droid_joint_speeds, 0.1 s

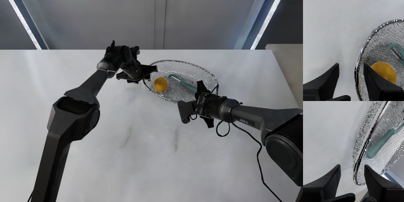R joints 33 114 -65 -55 32 -25, 428 -161 56, 57 -19 -80, 81 24 53, 46. L joints -21 145 -129 -16 56 -17, 552 76 50, 31 -30 -90, -1 -95 31, 47. Camera -22 32 714, 57 1 -82, 1 -100 0

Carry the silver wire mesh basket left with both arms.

[0.00, -0.01, 0.00, 0.01, 0.00, -0.01, 0.54, 0.00, -0.02, 0.04, 0.00, -0.01, 0.01, 0.54]
